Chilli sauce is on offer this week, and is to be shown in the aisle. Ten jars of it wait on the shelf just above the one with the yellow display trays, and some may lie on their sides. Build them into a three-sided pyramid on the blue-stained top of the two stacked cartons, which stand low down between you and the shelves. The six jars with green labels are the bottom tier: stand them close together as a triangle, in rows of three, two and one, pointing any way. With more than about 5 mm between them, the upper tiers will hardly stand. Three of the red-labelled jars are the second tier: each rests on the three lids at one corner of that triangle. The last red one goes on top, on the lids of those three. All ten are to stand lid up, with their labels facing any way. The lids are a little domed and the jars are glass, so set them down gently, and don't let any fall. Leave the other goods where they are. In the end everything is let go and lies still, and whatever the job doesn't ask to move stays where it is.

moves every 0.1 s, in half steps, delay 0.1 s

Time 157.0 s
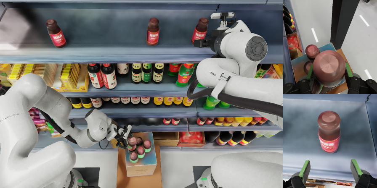C558 R576658417490564576599499513080e593592260 L495806344568569474466497406057e384676353

R500500496 L534500472501506488490
R500502496 L530496476501506490490
R500502496 L524494478501504490490
R500504496 L521492482501504492490
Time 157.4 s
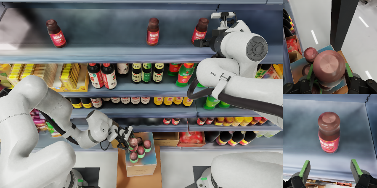C558 R576658417490564577599499513080e593592260 L497807343569567473465498406057e384678353

R500504496 L519492481501504492490
R500504496 L517490481501504492490
R500504496 L517490481500504494490
R500502496 L515492483500502494490
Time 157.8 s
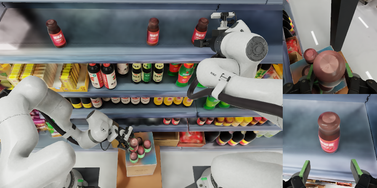C558 R576658417490564576599499513080e593592260 L498806342570566472464498407057e383679352

L511494487
L505494492
L500496496
L498496498
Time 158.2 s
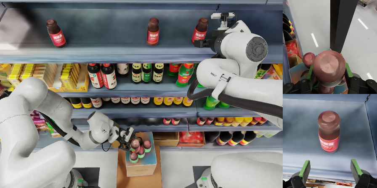C558 R576658417490564576599499513080e593592260 L499806341571565472463499407057e383681352

L498496500
hold
hold
hold
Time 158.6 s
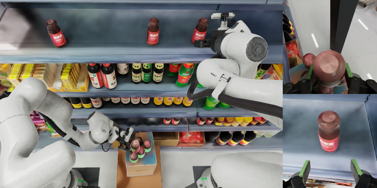C558 R576658417490564576599499513080e593592262 L500805340571564472464499407057e382681352

L496500502
L496500502
R497502508 L498506502
R497502516 L502510502
R493502536 L502512502
R492502556 L502512502
R488504575 L502514502
R488504585 L502516502
R490504585 L502516502
R492504580 L502518502
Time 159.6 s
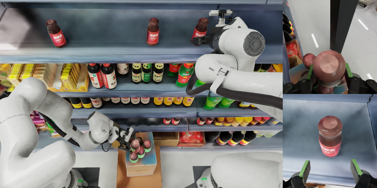C558 R574659424489565575599500514080e593590268 L500805340571564472464499407057e382681352

R495502572 L502518502
R497500564 L502520502
R498498558 L502520502
R496498552 L502520502
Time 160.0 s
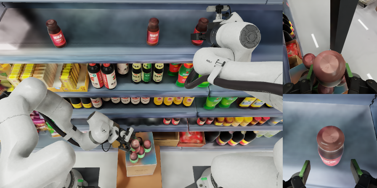C558 R574660429489566575599500514080e592589274 L500805340571564472464499407057e383681352

R497498544 L502520502
R497498542 L502522502
R497498544 L502524500
R497496544 L504520500
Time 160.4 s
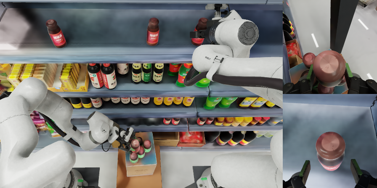C558 R574660431489566574599500514080e592589277 L499807341571565472464499407057e383682352

R497498540 L504514500e514506505
R497498534 L502508500
R498498530 L502504500
R498496526 L500504500
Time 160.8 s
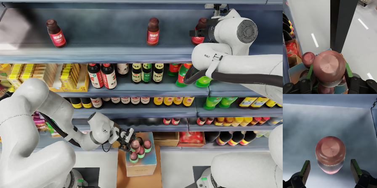C558 R574660433489566574599500514080e592589279 L500808340571565472463500407057e384683352

R498496526 L500504502
R498498522 L500504502
R499502516 L500504502
R499502510 L498504502
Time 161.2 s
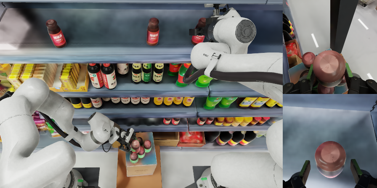C558 R573659436490564576599499514080e591589281 L500808340571564472463499407057e384683352

L498504502
L496504502
R498496496 L496504502
R498496494 L496502502
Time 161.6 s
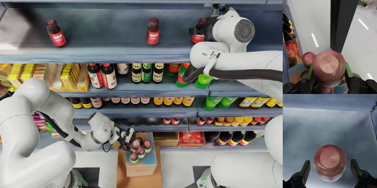C558 R573660437490564576599499514080e591589282 L500808340571565472464499407057e384683353

R500498494 L496502502
R500498494 L496502502
R502498494 L498502500
R502498494 L498502500
R502498494 L498502500
R500500494 L498502500
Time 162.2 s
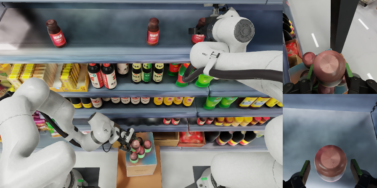C558 R573659437490564576599499514080e591589282 L500808341571565472464499407057e384683353

R502502494
R502502494 L498502500
R502504494 L498502500
R502504494 L498502500
R500504496498500500460 L498502500500500502523
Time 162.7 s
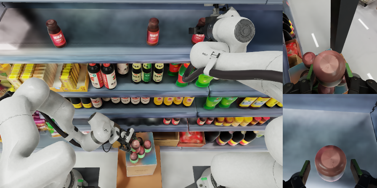C558 R573659437490564576599499514079e591589282 L500808341571565472464499407057e385683353

R500504496498500500460 L498502500500500502523
R500502498498500500463 L496502500500500502523
R500502498498500500473 L500498496500502500515
R500500500498500500482 L500494496500502500508
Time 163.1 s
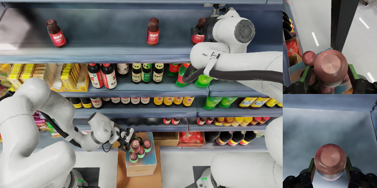C558 R573659436490564576599499513056e591589281 L500809341570566473464499407080e385683353

R500500500498500500484 L500494496
R500500500498500500484 L500494498
R500500500498500500484 L500494498
L500494498
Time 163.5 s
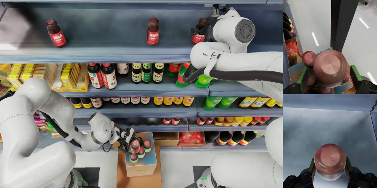C558 R574659436490564576599499513056e591589281 L500809341570566472464499407080e385683353

L500494498
L500494498
R498500504 L500494498
R498488504 L488490503
R498476504 L477486508
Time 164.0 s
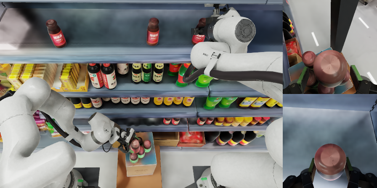C558 R574659436490565575599499513056e591589281 L499809341570566472464500407080e385681353

R498472504 L457470515
R498470504 L438452519500496502500
R498472504 L441452514
R498476504 L434448521497492508500
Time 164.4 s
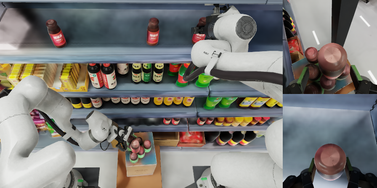C558 R574658436490566575599500513056e591589280 L493805345569568475465501406080e382675352

R498480506 L433448531497488516500
R500482506 L429446541496482522500
R500482506 L447456532497486518500
R500484506 L445454536498482522500
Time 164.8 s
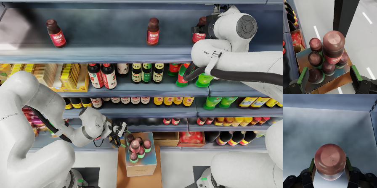C558 R573657436490566575599500513056e591589280 L484800350565573478470499405080e380665351

R500488504 L443456540500478526500
R500494502 L443458542500476528500
R501498490 L438454548502472532500
R504500476 L436448553503468536500
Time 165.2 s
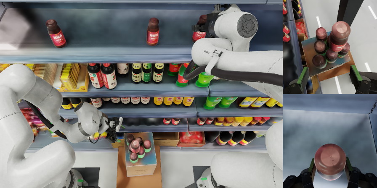C558 R573655436490565576599499513056e591589279 L476795356558580486479497402080e383652350

R504500474 L449456540502474530500
R508502446 L453454537502474532500
R510504419 L455452537502470532500
R510506419 L464460531502472528500
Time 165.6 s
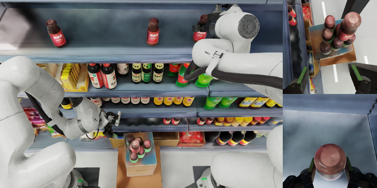C558 R574654432491564576599498513056e591590273 L469788363545589495494498400080e394637349

R511506403 L466460526502474526500
R512506395 L468462522500472526500
R511506384 L466462522500470526500
R507506402 L473470518500476522500
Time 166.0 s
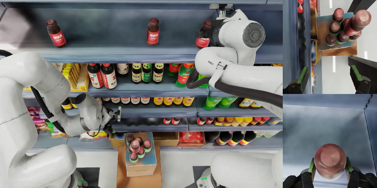C558 R576654422492565576599498512056e591591263 L466784367536593500504498400080e404628347

R508506398 L477464516500476520500
R508506396 L479460514499472520500
R508506388500496504490 L477454514498468522500
R505506406502496504490 L481462509499474518500
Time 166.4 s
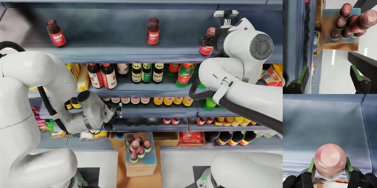C558 R578653410493565576599498511056e591596249 L464779370527596505515501401080e415619342

R497520406496492502490 L486450505497472516500
R491536405492488501490 L486442503493468514500
R485548403488486499490 L484434503491466513500
R474564420482482497490 L486420503493462512500
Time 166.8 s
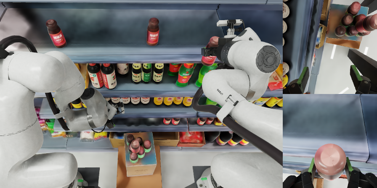C558 R578656398493568573599497513056e592602238 L463772372518598508527503404080e426610333

R465578435478480494490 L490410499493462510500
R457590453475478492490 L490404495493460508500
R453596464473476490490e530482526 L486400493494460504500
R450600472473474490490e529472542 L483396491496458502500
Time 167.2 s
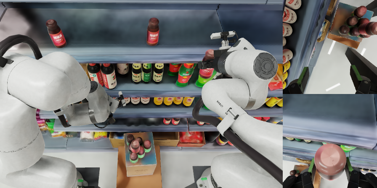C558 R574668388491577563597494522056e594604234 L462757374511599511546504411080e433599315

R450602476473474490490 L479398490496460500500
R459578485478478494490 L477426486496470500500
R463580487479478492490 L471428486496470498500
R461584487479476492490 L469428488498470498500
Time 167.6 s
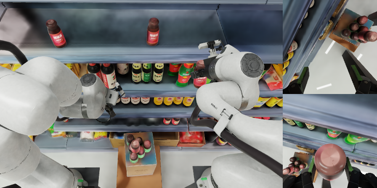C558 R569679386490583554595492529056e595601239 L461745375511598514558505418080e430593302

R457594483477472492490 L464420493498468498500
R461578487480476495490 L468434494498474498500
R461582487480476495490 L462428497500472498500
R461586487481474493490 L456426501502470498500
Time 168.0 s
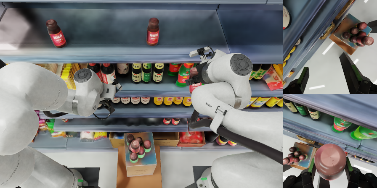C558 R565690383490589545592492538056e596597246 L460734375512598517568505426080e423590290

R459594487479472492490 L450418502504468498500
R465578491482476495490 L456434501504474498500
R462580493484474495490 L454432501506476498500
R462584497484472495490 L452430502508474499500
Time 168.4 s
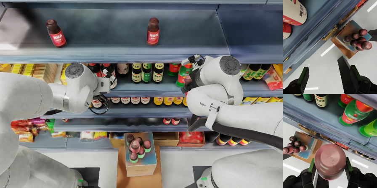C558 R562701379490593534587492548056e596594255 L455722377512597522577505436080e418589277

R458592495484470495490 L447422506508472499500
R464578499488474497490 L454438505506476500500
R466582501488474497490 L450436504508476499500
R466588501488472497490 L445434508508474499500
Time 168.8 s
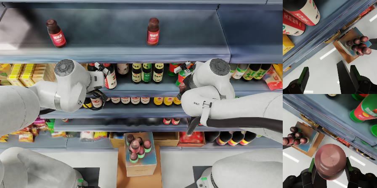C558 R558712377490596526581493558056e594591266 L451711379513595529583506445080e415591265

R464596499486470495490 L439428511510472499500
R470582502490476497490 L447442508508476501500
R470588504490474497490 L443440508510476501500
R471592506492472497490 L441438510510474499500
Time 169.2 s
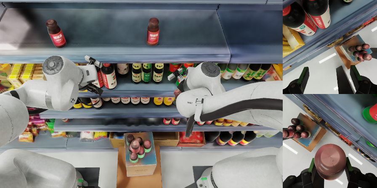C558 R555723375490598518574495567056e592589278 L446701381512592537589506454080e413594254

R470602504490468497490 L435432515512472499500
R474586504492474497490 L443446512510478501500
R476592504494474498490 L441444512510478499500e508522452
R475596506496472498490 L437444513512476499500e509522455
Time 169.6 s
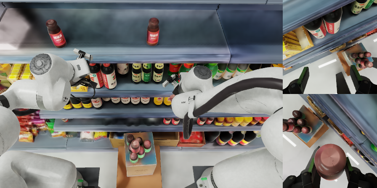C558 R551736374491599512564497577056e587591293 L439689384511588546593507465080e414597244

R476604504496468498490 L430436519514474497500
R480590504496474500490 L437450515510478499500
R480594504498472502490 L433448517510478497500
R477598506500470502490 L430446521512476497500
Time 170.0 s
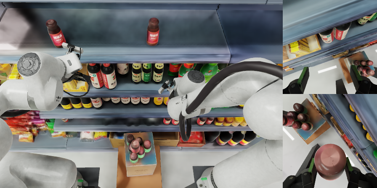C558 R549747374490599508553498585056e583594307 L432680386509584554596506474080e414601238

R476606504500466502490 L422438526514474495500
R484590505500474502490 L434450525512478497500
R487592507502474504490 L431446531516480497500
R487592509503472508490 L427442537518480495500
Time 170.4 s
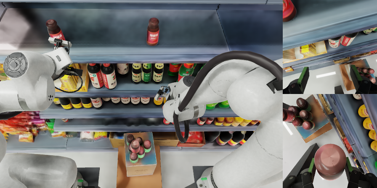C558 R546758374489599506542499591056e580600318 L426673388507579560598505482080e416603234

R487596507503468510490 L419436540520476496500
R492580505503474508490 L429450535514480497500
R490580503503474510490 L431450543514480497500
R484576501505470514490 L430450553516480495500
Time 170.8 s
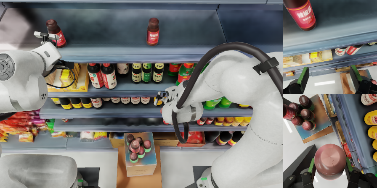C558 R544768375484599504531501595056e583607331 L418665391504573568599503490080e417604233

R480578497505468516490 L423444562519478493500
R486564497505476514490 L434462555512482495500
R482568493503472518490 L446480572506486496500
R473572486502468524490 L455494593502488498500
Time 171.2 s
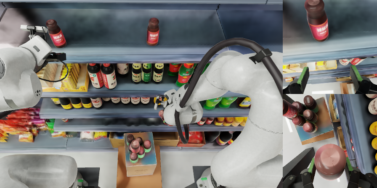C558 R542776375477597503518502598056e589616341 L411657396502566575600501497080e417602235

R473562486502472522490 L463502589500490498500
R465566479502470528490 L469510586498492498500
R456570471499466534490 L478514581498494498500
R439570459499464540490 L481512563498494498500
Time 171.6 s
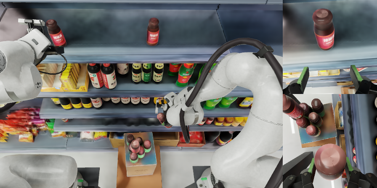C558 R538783373466594497503504600056e600627349 L409657405500565576600501499080e416598243

R430574451497464546490 L482510549498494498500
R420572442495466546490 L483506535498494498500
R413570435493466546490 L484504529
R422558442493472538490 L484504525
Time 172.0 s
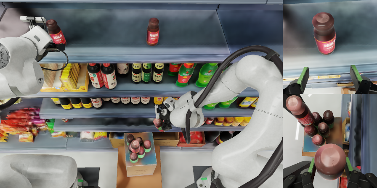C558 R530791367450586489485505599056e615644355 L409657408500565576600501499080e416595248

R418554438493474536490 L484504523
R419552434493476534490 L484506521
R419548432493476534490 L487506517
R436538441496482526490 L491504511
